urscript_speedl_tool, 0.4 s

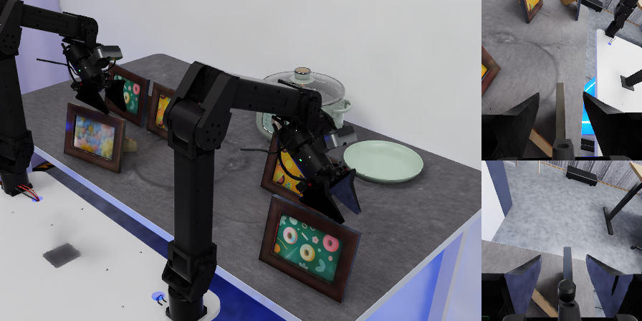R 196 611 858, 53 58 -61, -61 -24 -76, 62. L -310 617 1306, 57 59 -57, -51 -29 -81, 61. Camera 772, 0 50 86, 100 -1 0

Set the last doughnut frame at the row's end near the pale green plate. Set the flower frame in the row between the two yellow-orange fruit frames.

speedl(in_tool([-0.001, -0.002, -0.003, 0.02, 0.01, -0.01]), a=5) # right
rq_move(74) # right
speedl(in_tool([0.000, 0.001, -0.001, 0.01, 0.01, 0.00]), a=5) # left
rq_move(77) # left
